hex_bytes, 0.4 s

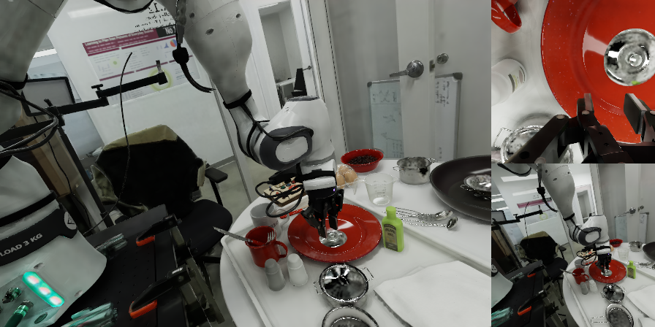R 101 423 522, -1 100 1, 83 0 56, 37. Camera 507, -10 34 93, 96 28 0

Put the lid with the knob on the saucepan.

9469308C4800800800932
